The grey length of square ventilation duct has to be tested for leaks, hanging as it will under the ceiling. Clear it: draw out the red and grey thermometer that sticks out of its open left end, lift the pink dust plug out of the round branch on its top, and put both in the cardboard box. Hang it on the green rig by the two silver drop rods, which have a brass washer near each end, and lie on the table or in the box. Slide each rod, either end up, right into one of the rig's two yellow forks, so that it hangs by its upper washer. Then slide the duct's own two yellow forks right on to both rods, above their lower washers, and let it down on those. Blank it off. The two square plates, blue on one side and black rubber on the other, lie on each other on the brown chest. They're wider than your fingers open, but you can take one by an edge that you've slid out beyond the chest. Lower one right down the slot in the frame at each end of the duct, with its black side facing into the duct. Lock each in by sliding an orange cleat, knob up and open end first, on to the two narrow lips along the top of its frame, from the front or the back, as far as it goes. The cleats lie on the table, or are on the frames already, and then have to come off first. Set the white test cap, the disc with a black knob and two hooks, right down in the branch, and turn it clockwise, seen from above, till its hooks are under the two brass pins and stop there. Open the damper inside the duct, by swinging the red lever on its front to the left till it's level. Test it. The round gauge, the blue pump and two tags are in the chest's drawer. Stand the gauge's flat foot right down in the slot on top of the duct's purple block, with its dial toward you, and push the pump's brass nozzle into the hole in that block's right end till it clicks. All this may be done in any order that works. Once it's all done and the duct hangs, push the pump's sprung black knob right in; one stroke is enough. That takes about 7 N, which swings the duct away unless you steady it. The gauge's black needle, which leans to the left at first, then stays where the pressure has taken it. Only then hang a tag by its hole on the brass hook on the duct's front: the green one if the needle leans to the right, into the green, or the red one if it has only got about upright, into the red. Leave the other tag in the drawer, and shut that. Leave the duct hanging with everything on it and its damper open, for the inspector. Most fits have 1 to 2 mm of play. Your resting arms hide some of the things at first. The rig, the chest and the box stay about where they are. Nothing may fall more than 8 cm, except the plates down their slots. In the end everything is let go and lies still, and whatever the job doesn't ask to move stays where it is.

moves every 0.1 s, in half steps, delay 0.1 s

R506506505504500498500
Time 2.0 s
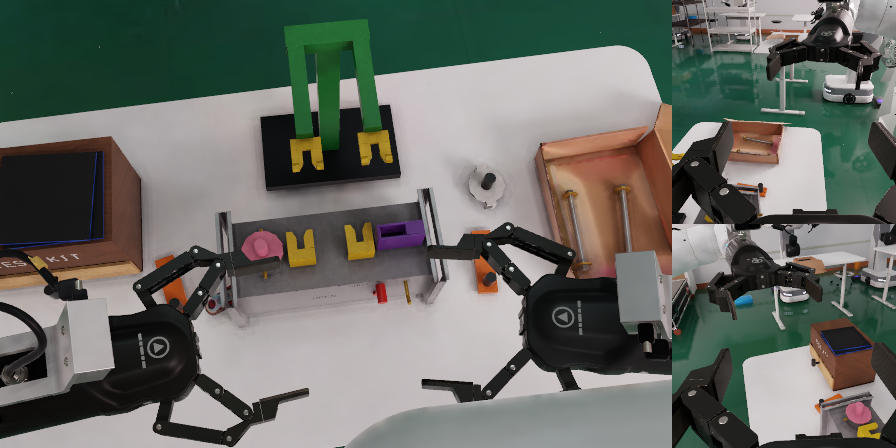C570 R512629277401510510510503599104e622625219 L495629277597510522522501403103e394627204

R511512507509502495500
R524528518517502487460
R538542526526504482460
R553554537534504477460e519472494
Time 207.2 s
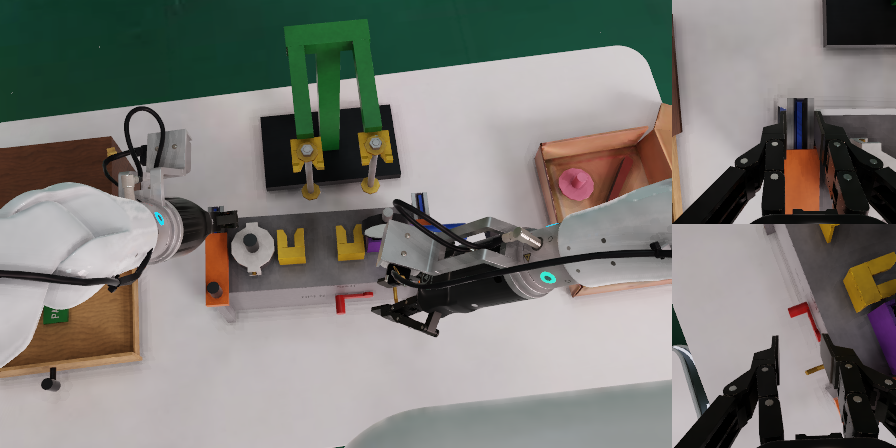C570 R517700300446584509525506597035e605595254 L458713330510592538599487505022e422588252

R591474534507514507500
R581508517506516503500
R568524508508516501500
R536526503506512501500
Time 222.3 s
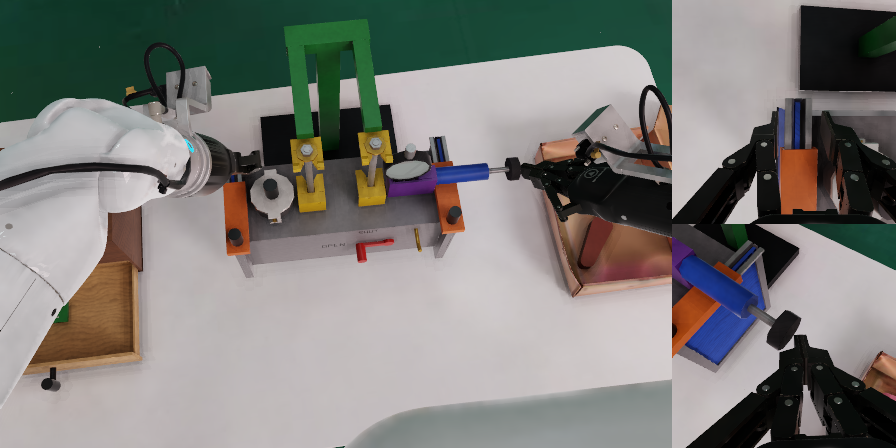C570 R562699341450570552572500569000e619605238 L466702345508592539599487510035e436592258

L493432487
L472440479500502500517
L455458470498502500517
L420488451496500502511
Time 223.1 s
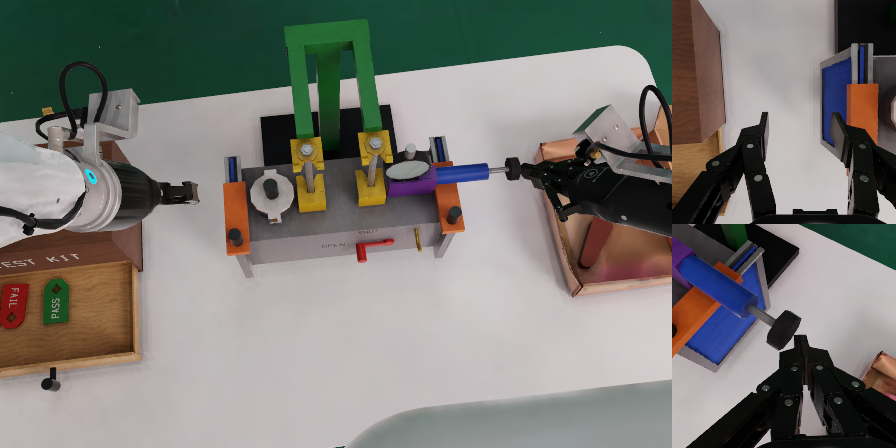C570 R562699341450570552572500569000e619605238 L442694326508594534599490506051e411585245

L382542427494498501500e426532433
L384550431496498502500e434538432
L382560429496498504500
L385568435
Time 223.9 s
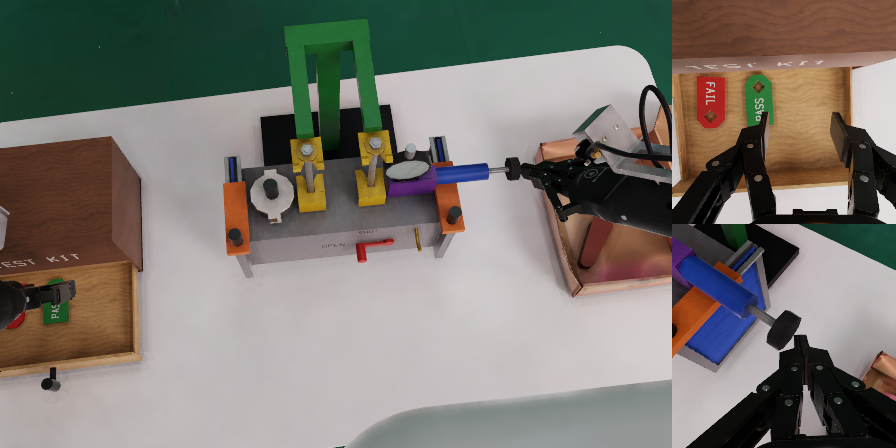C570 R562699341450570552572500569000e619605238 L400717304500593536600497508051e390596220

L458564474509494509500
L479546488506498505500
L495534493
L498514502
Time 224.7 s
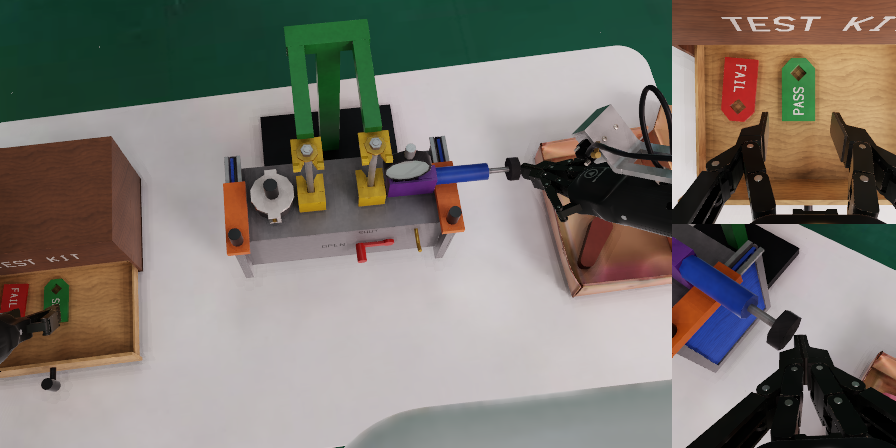C570 R562699341450570552572500569000e619605238 L394727301496592540600500510051e389601216

L501510506
L501518510
L501528514
L502536518
L504540518
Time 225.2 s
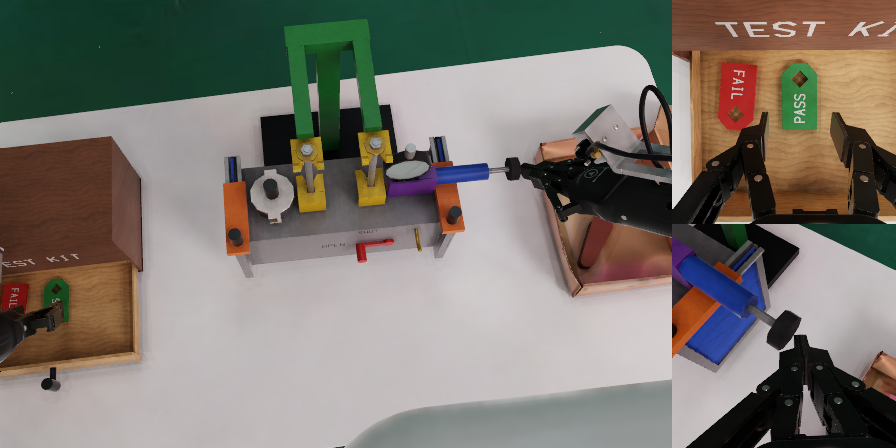C570 R562699341450570552572500569000e619605238 L393732304496592540600501510051e391604219

L507540517
L505534514
L503528510
L503518506
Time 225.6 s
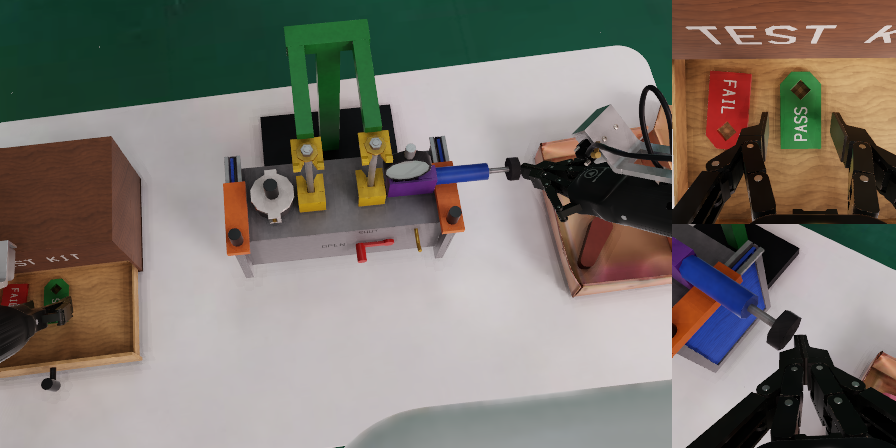C570 R562699341450570552572500569000e619605238 L393738307496592540600500510051e394608222

L504510504
L502504504
hold
L500500500500500500460
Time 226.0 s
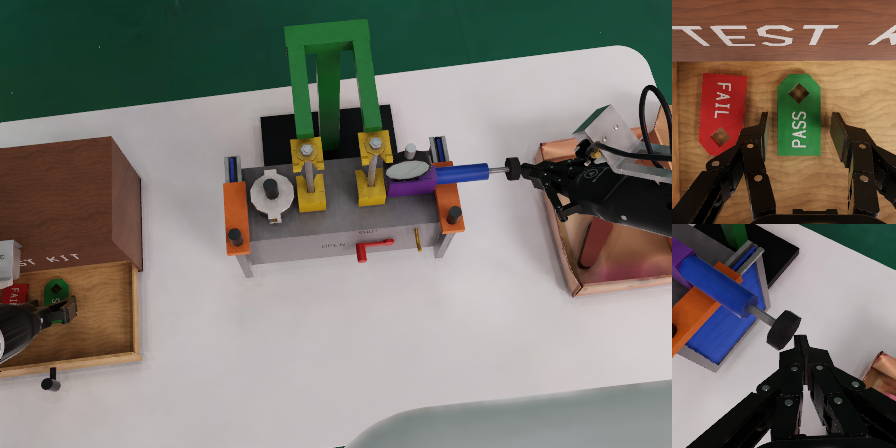C570 R562699341450570552572500569000e619605238 L394740308496592540600500510051e395610223

L500500500500500500460
L498500502500500500460
L500500500500500500466
L500500500500500500466
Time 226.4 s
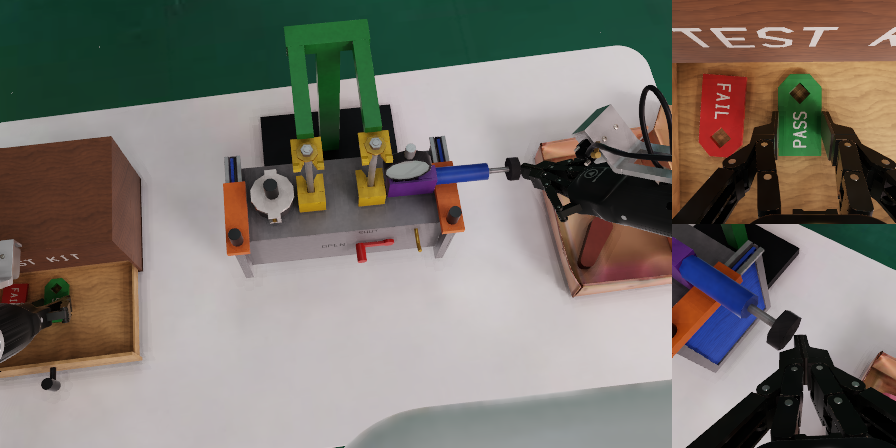C570 R562699341450570552572500569000e619605238 L394740308496592540600500510035e396610224

L500500500500500502466
hold
hold
hold
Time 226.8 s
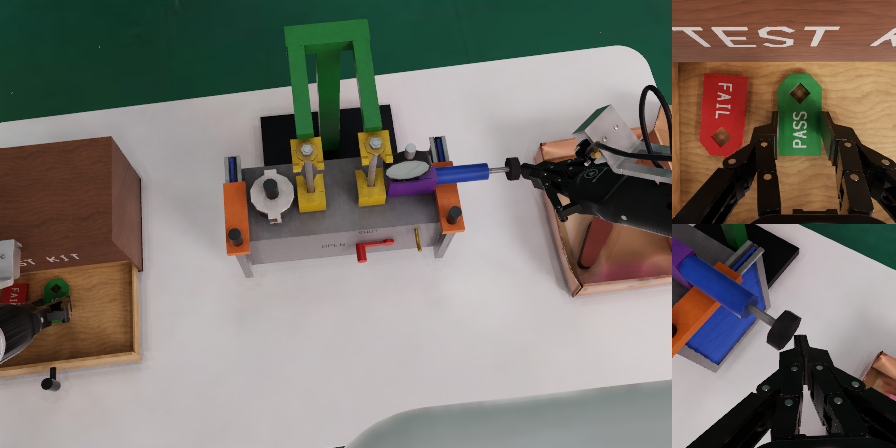C570 R562699341450570552572500569000e619605238 L394740308495592540600501510035e396610224

hold
hold
R505498492502498502500 L500488496
R511496485504498504500 L501476490
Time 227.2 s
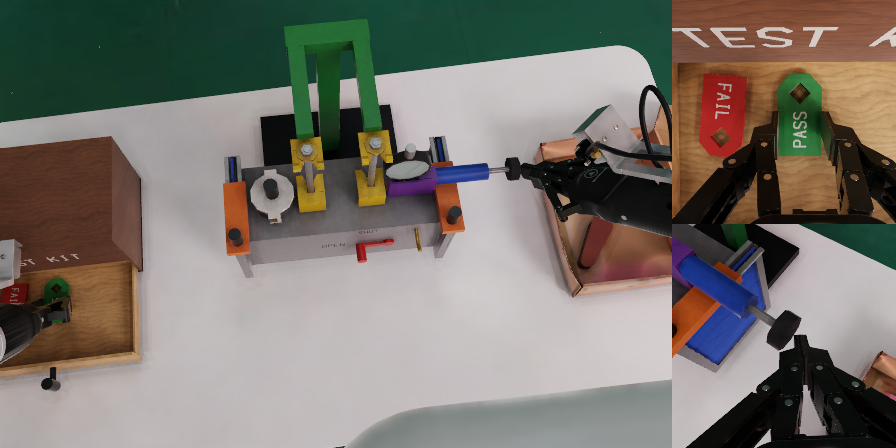C570 R562699341450569552572500570000e620606238 L394740308495592540600501510035e395609223

R529496470507502509500 L495444486
R538496457511502511500 L492420481
R551504446511504513540 L491412489504498496490
R556508441511504515540 L493418491505494492490
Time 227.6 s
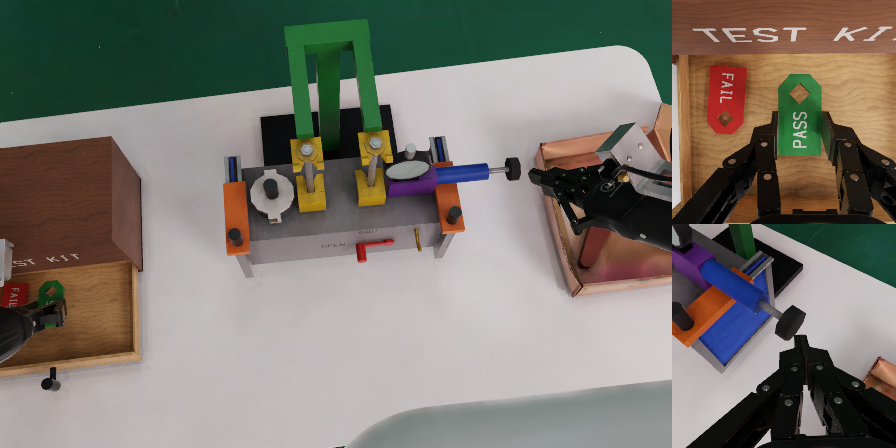C570 R564695336444560557570498571004e624609229 L396729304497592540600500509035e391603219

R554512437509504515540 L509440485508480475490
R552514434507504515532 L528458480514470457490
R544512438507502515520 L533478473513462447490
R539510443509502513510 L533490467509456441490
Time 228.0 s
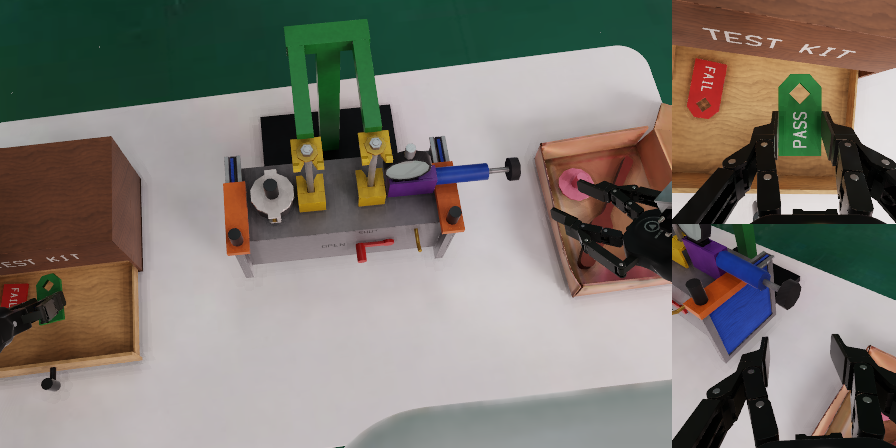C570 R575693325438547564571498570057e628616217 L404717302515586548593471524035e385599206

R524510460505502510500 L538498475506452438490
R511510471501502508500 L538506475502450438490
R503502488 L546510476499452440490
R500502496 L550516476495452441490
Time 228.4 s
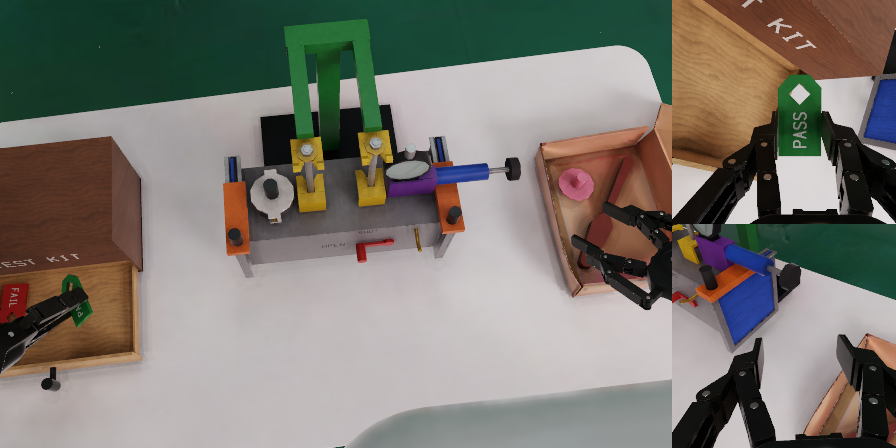C570 R578694319437541566572500569059e627620213 L415712302533571562559433545035e384604195

L556520477491454441490
L566518482491458439490
L572516484489460439490
L572516482488462437490
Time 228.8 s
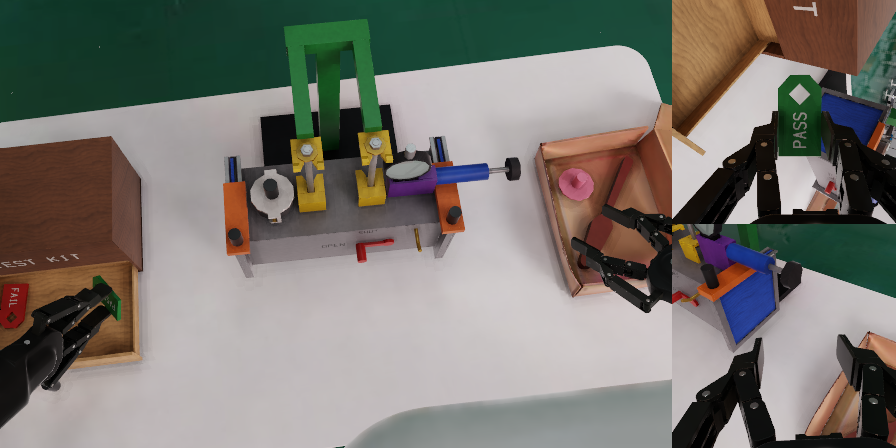C570 R578694319437541566572500569059e627620213 L427712302540557572509420559035e386614188

L575512487488464437490
L575510487488466437490
L577508489486468436490
L577506491484470434490
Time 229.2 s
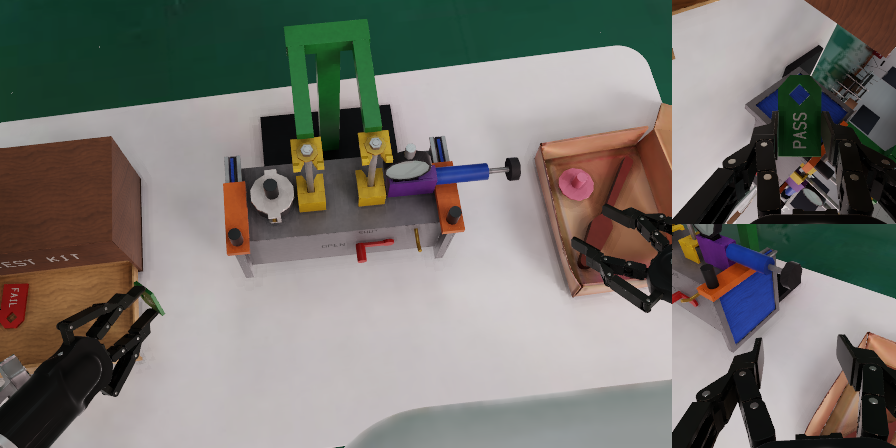C570 R578694319437541566572500569059e627620213 L439711302544545578465429561035e390624184

L577502495484472434490
L576500499484472434490
L578498501482474436490
L578498499482476436490
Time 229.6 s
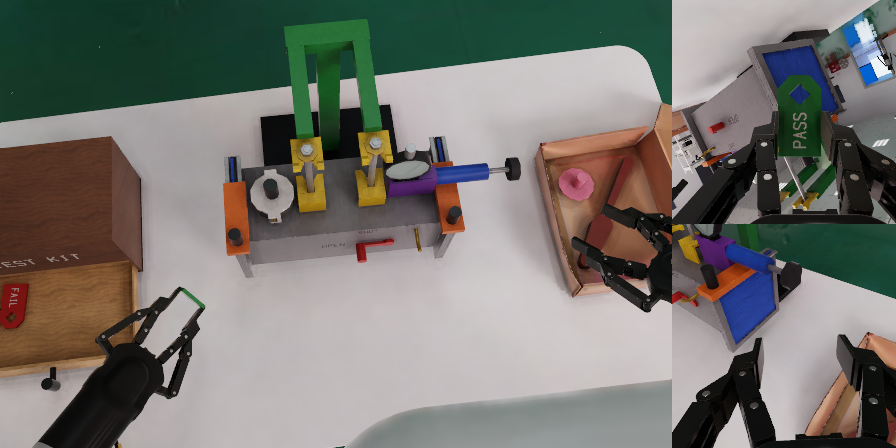C570 R578694319437541566572500569059e627620213 L455711302545533583422468555035e398636181

L578496501482478434490
L580498501480480434490
L578496503478480436490
L578494503478482436490
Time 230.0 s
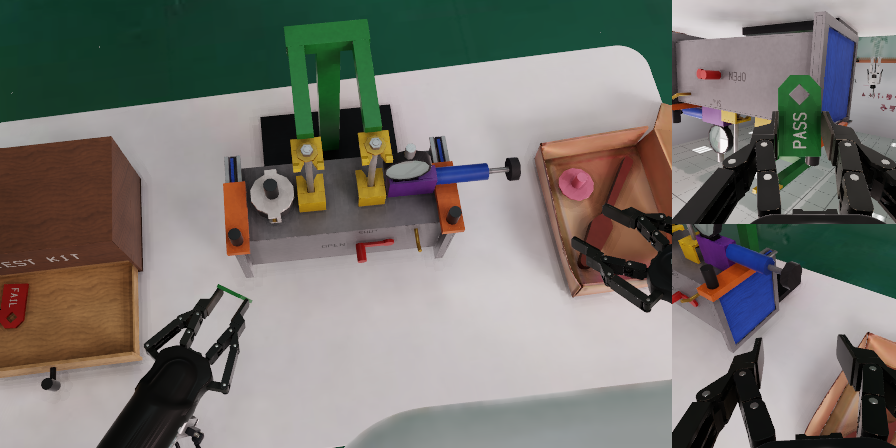C570 R578694319437541566572500569059e627620213 L468710303545524586411510544035e406644180

L580496501478484434490
L578494505478484436490
L578492509476484436490
L580492507474484435490
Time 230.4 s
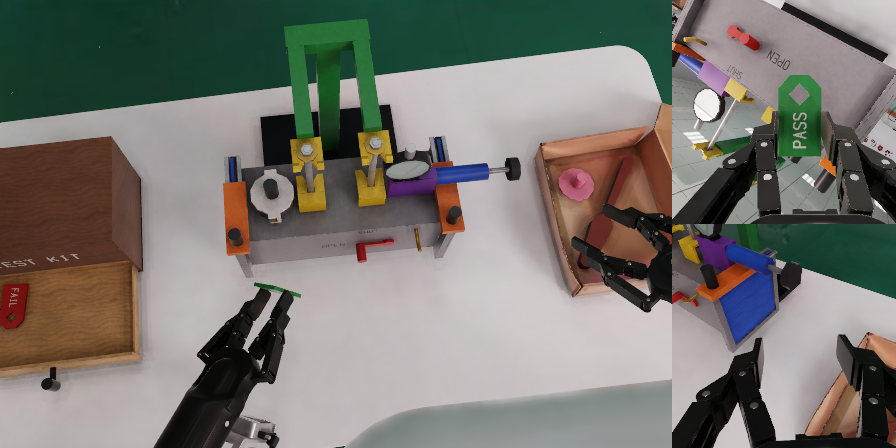C570 R578694319437541566572500569059e627620213 L483709304544518588423557527035e415651180

L580494505474486437490
L580494505472486437490
L578496507470486437490
L579494509470486437490
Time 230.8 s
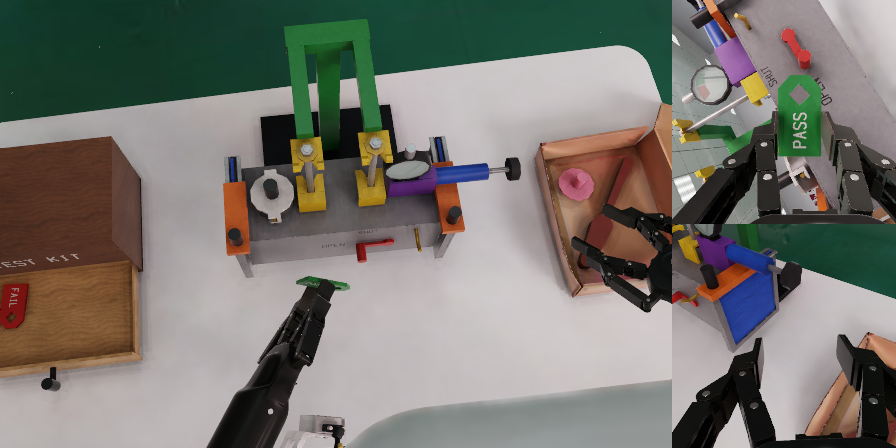C570 R578694319437541566572500569059e627620213 L497708306542517589455589504035e425657181

L579494511469486439490
L579494513469486439490
L575494515469484441490
L571496516469484445490
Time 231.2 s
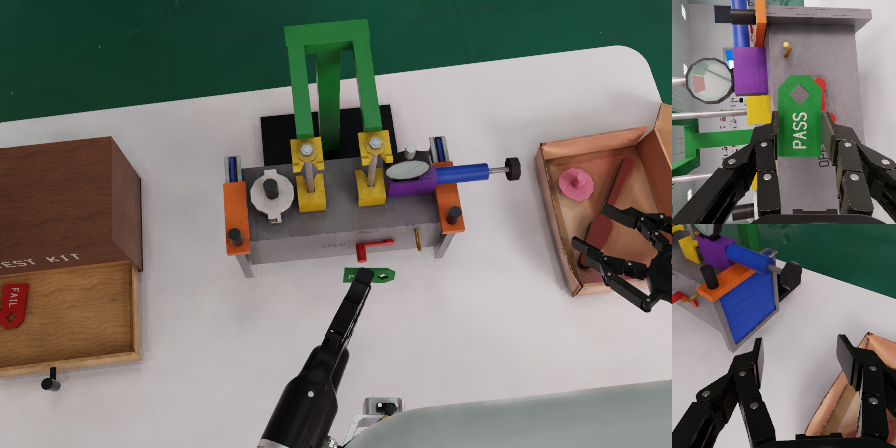C570 R578694319437541566572500569059e627620213 L511708308540519590499598480035e436661181

L561496514474486455490
L551498511477488464490
L535498507484492474490e528504506
L526496502491496483490e507502515
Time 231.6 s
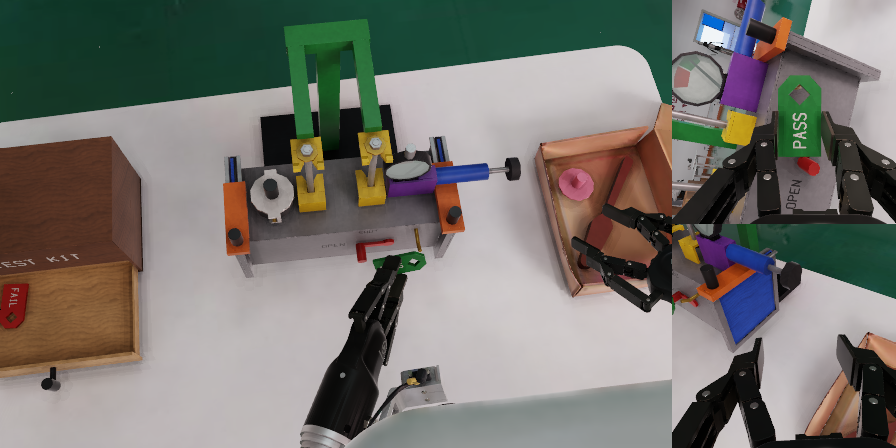C570 R578694319437541566572500569059e627620213 L522708311537524590529589464035e448663179

L505496507497498494490
L497498506
hold
hold
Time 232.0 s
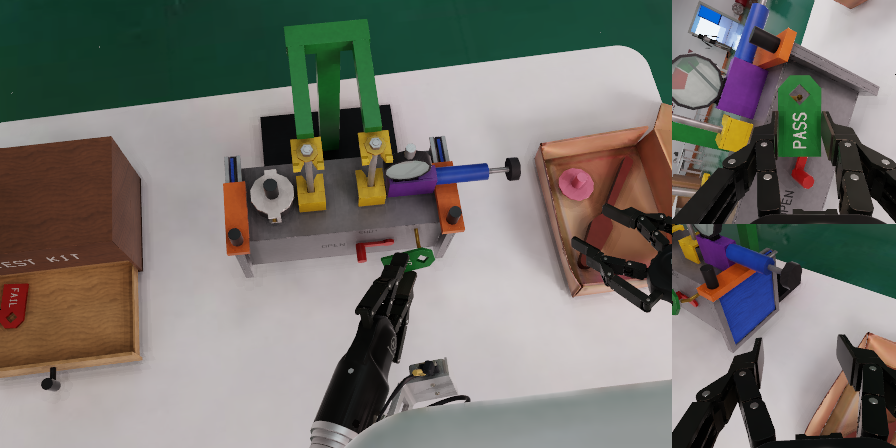C570 R578694319437541566572500569059e627620213 L523707312537525590533586462035e449663181

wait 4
L500504504
L497506512
L494506520
L494504522
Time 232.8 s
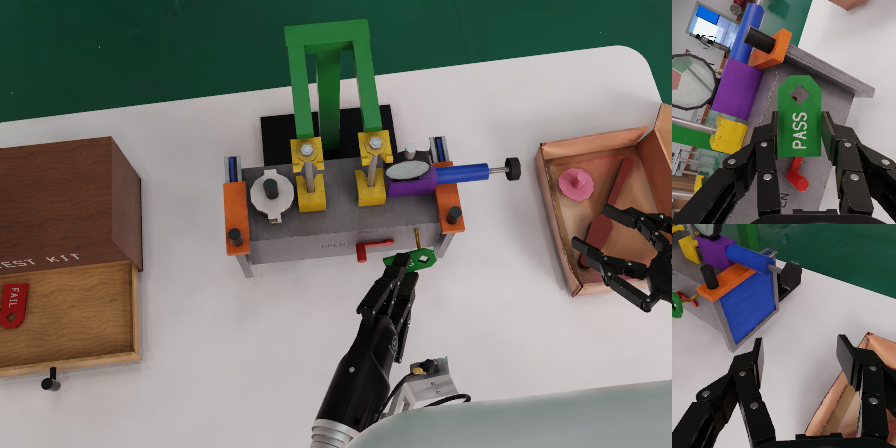C570 R578694319437541566572500569059e627620213 L524709313537525589534586462035e449663183

L494506524e486498541
L494508526e484496547
L492506527
L492502525
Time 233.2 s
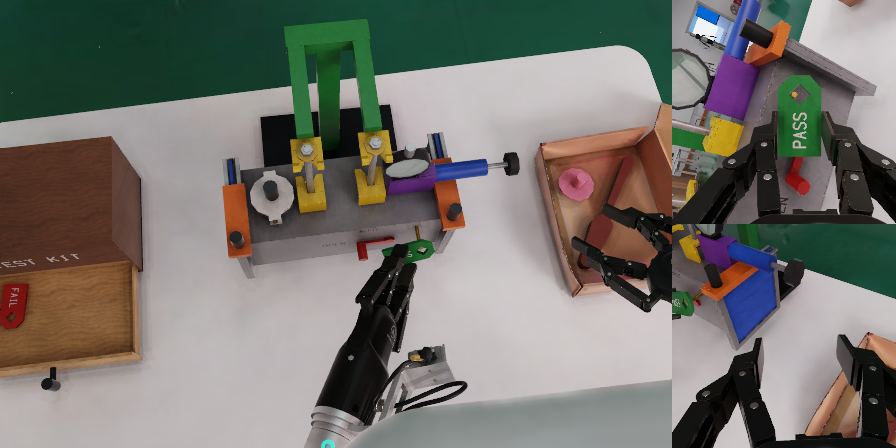C570 R578694319437541566572500569059e627620213 L523711317537525589534586461035e448663189

L495500516
L497498506
hold
hold
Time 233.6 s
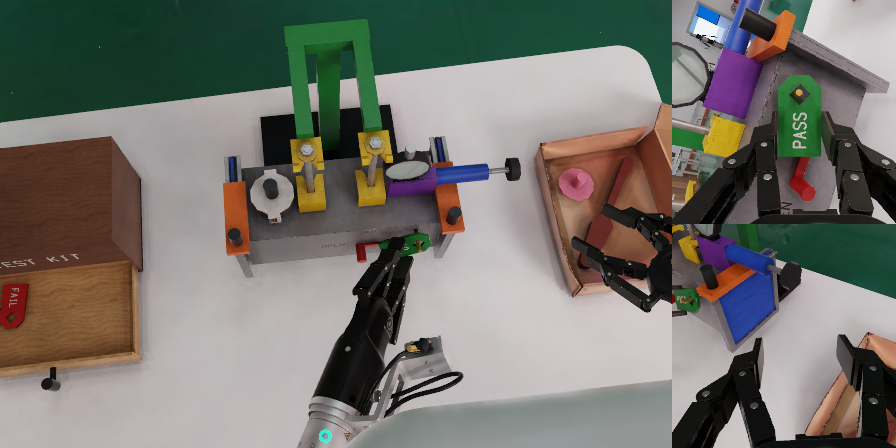C570 R578694319437541566572500569059e627620213 L523711319537525589534586462035e447663191

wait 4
L500500502500500500516
L500500502500500500516
L500502500500500500529
L500504500500500500520
L500506500500500500526e493498515
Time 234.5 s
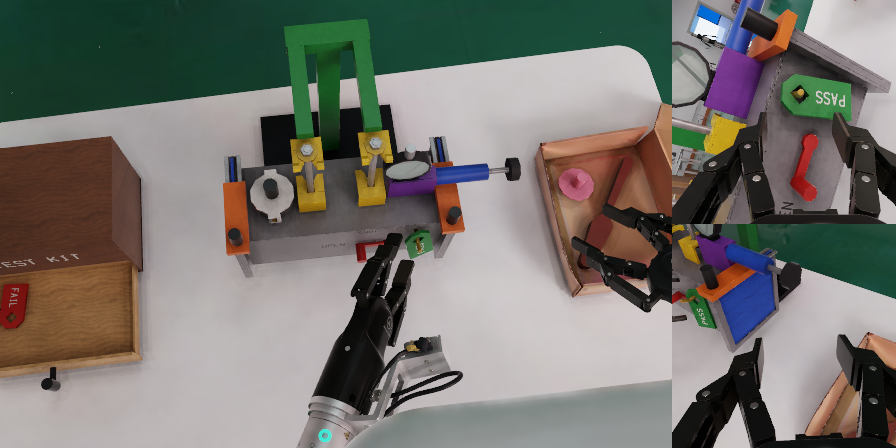C570 R578694319437541566572500569059e627620213 L523711319537525589534586462058e447663192

L500504500500500500517e490496517
L496502502500500500510
L494500501
hold
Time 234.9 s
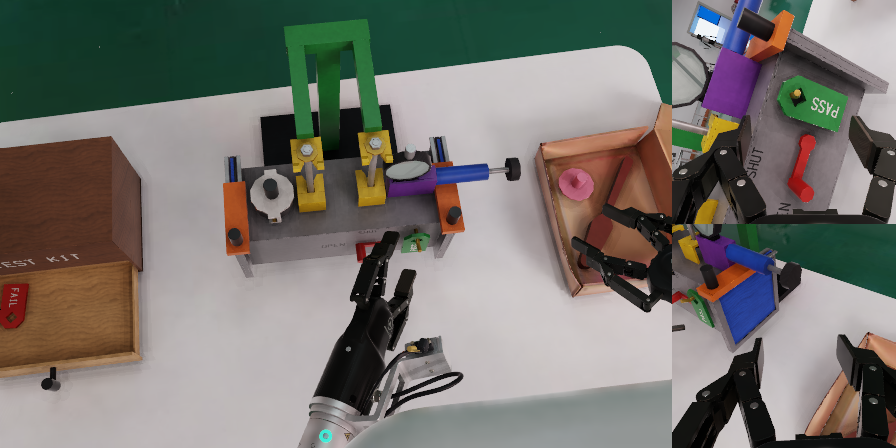C570 R578694319437541566572500569059e627620213 L523712319537525589534586462079e446663194

hold
hold
hold
hold
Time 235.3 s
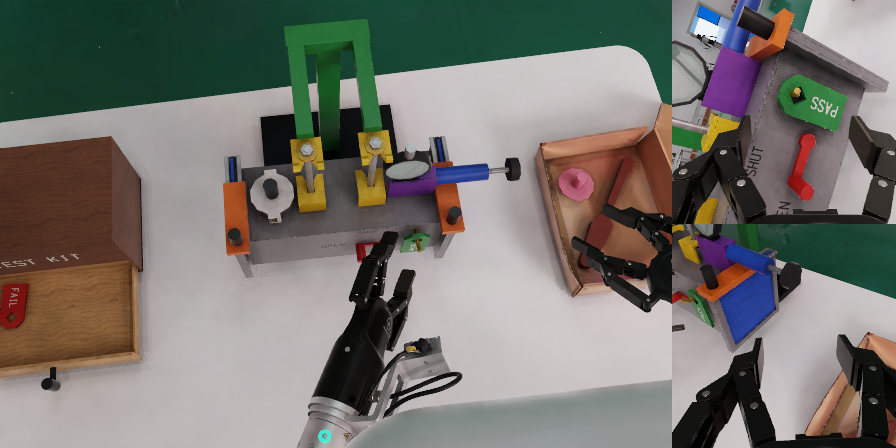C570 R578694319437541566572500569059e627620213 L523712319537525589534586462079e446663194

hold
hold
hold
hold
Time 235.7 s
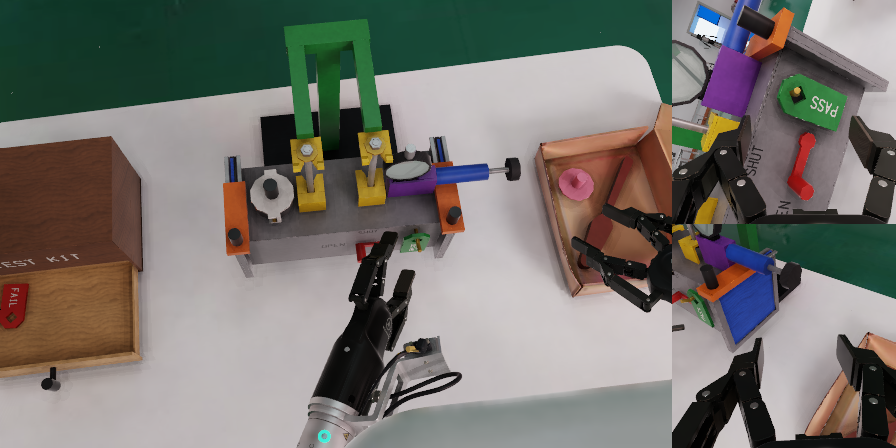C570 R578694319437541566572500569059e627620213 L523712319537525589534586462079e446663194

hold
hold
hold
hold
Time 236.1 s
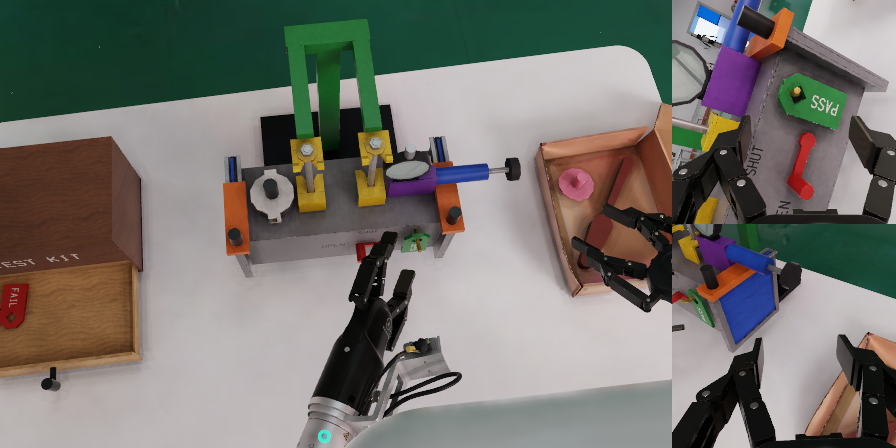C570 R578694319437541566572500569059e627620213 L523712319537525589534586462079e446663194

hold
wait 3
L499498488
L496498476
L489498449500500502500
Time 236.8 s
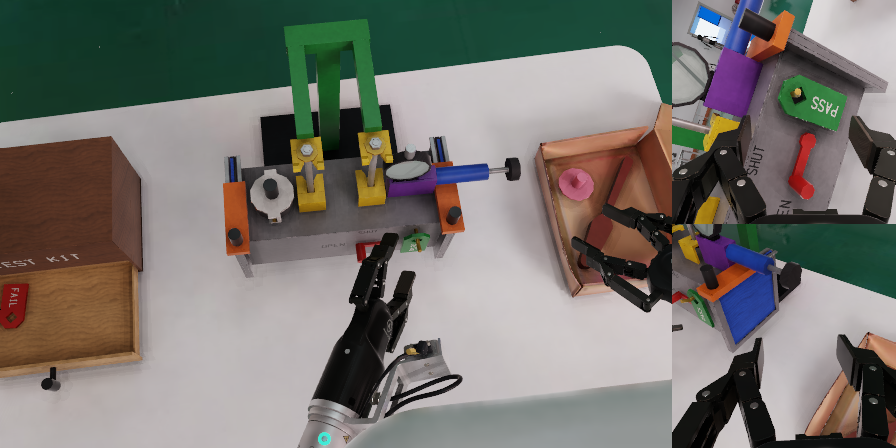C570 R578694319437541566572500569059e627620213 L523711318537525589534586462079e445662192

L480498430
L453510423507502513460
L428520427516504526460
L403528439517504538460
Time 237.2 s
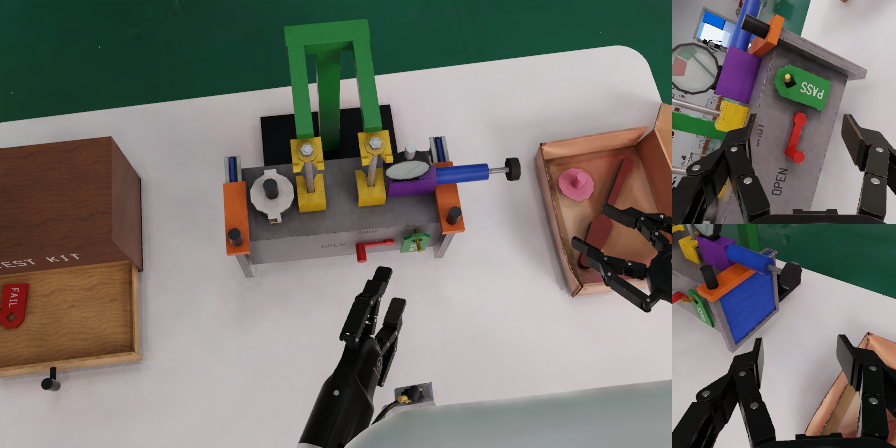C570 R578694319437541566572500569059e627620213 L515711303537522590526591468049e437661182

L394530448516504542460
L390526452514506543472e434474480
L390526454512506545486e434470480
L387522460512506545500
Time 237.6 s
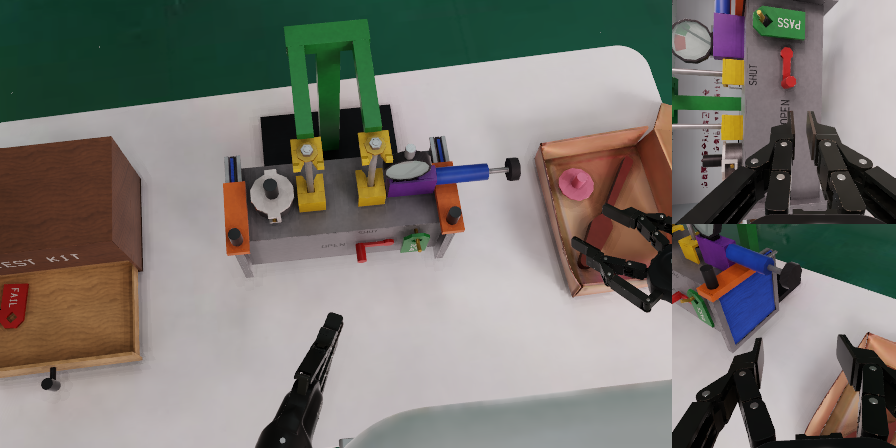C570 R578694319437541566572500569059e627620213 L497715295534522591499597477010e427657177

L391524458510508547500
L391526458508508549500
L389522462506506549500
L389520462506506547500
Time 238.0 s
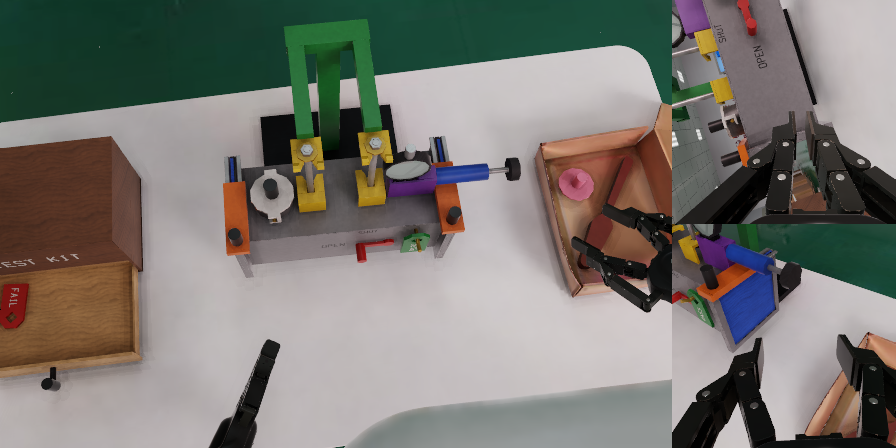C570 R578694319437541566572500569059e627620213 L473719286530527592461591486009e414649172

L391522460504508547500
L391524460501510550500
L391520462500510548500
L393520462500510548500
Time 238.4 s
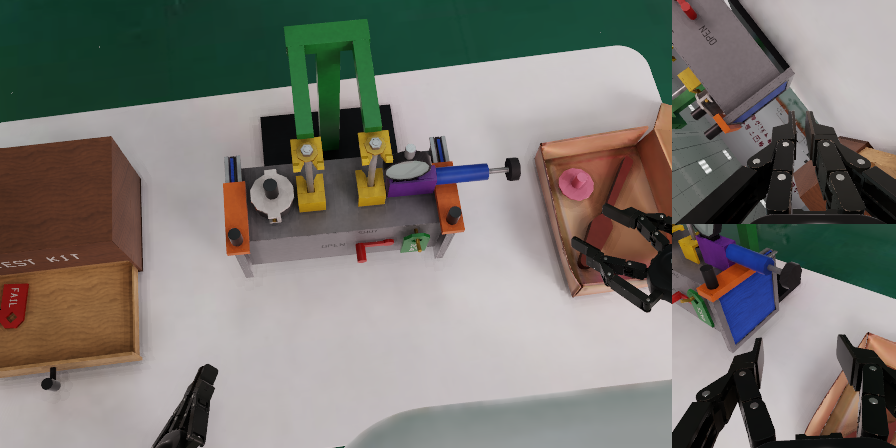C570 R578694319437541566572500569059e627620213 L454723280526533591435576491009e406642169

L393522460498510548500e466456479
L393522462496512548500
L395526460494514550500
L393526466494516550500
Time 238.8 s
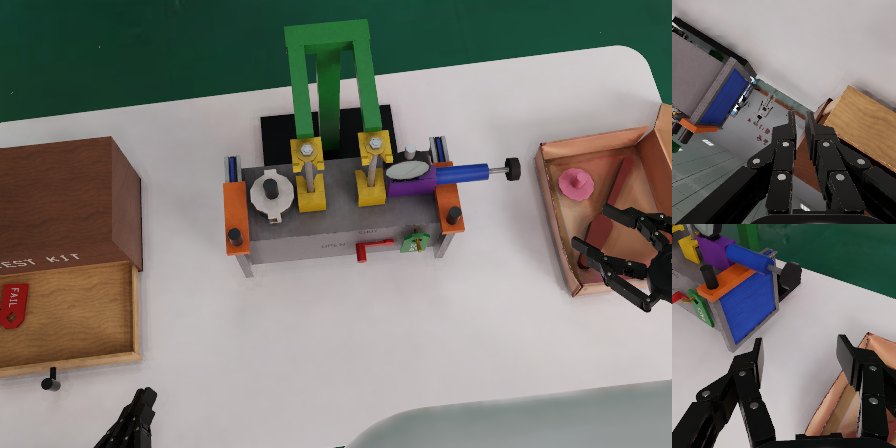C570 R578694319437541566572500569059e627620213 L433726273520542589413549497009e399633166

L390526470494516548500
L396524479494516546500
L405522485492518541500
L422518493493516534500
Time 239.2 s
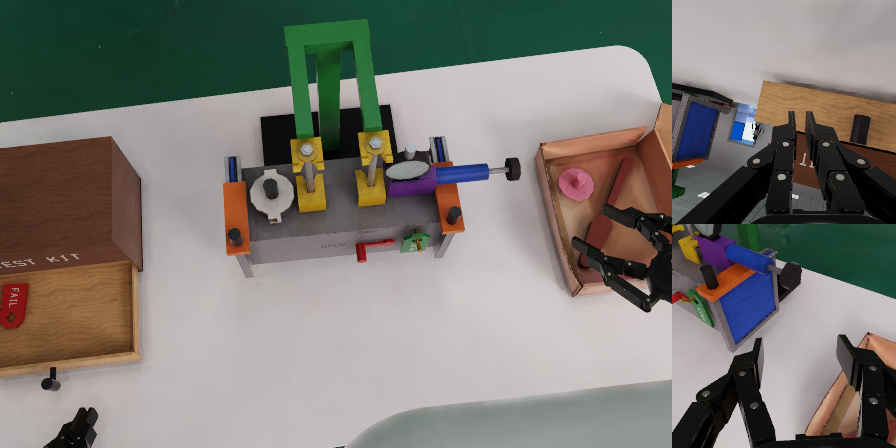C570 R578694319437541566572500569059e627620213 L413731268515551584402518507009e393626167

L434512502495514530500
L460510502498510520500
L474506502499506512500
L490502501
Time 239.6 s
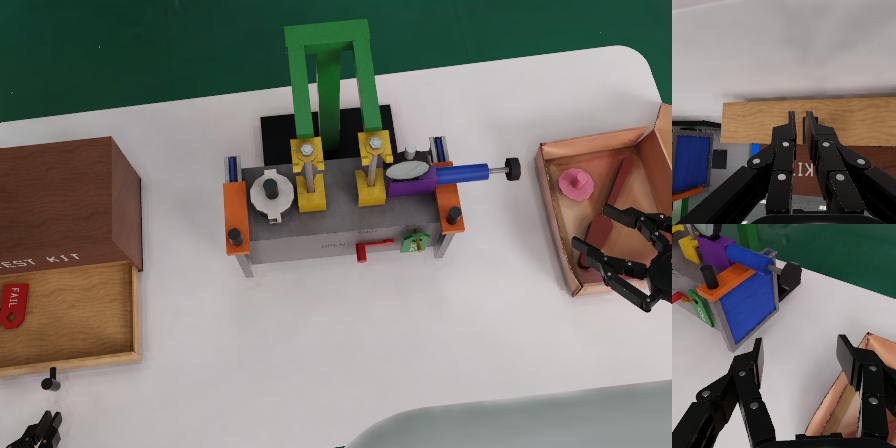C570 R578694319437541566572500569059e627620213 L401734267512556582401500515009e391623169

L496500502
hold
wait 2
L499502508
L498502518
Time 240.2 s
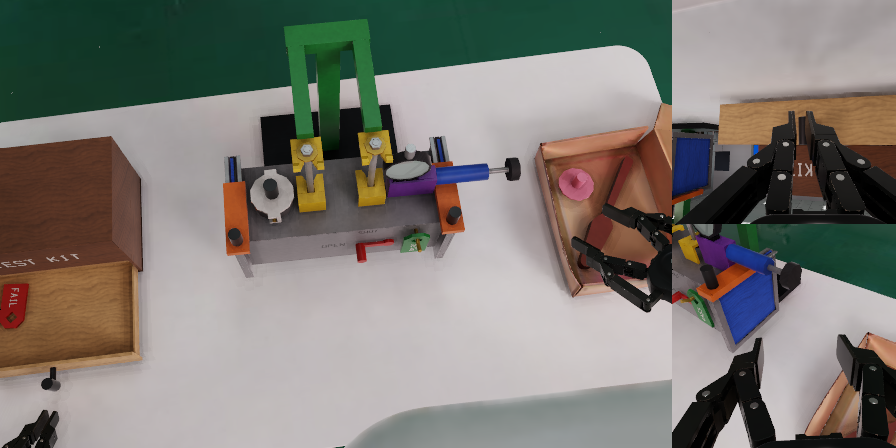C570 R578694319437541566572500569059e627620213 L400734268512557581401499516009e391623170

L498500526
L497498530
L497498530
L497498530
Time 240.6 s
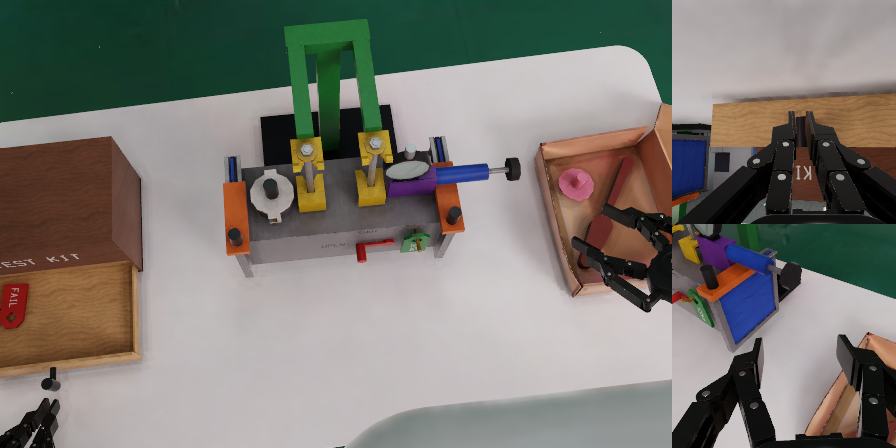C570 R578694319437541566572500569059e627620213 L400734272512557581401499516009e391623172

L496498542
L495498556
L493494576
L492494586
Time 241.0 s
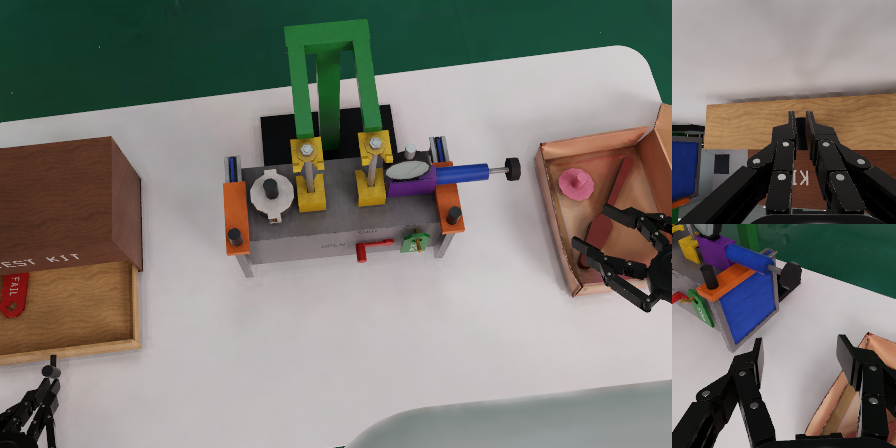C570 R578694319437541566572500569059e627620213 L399735280512558581401499516009e391624177

L494490594
L496490594
L496488588
L497488582
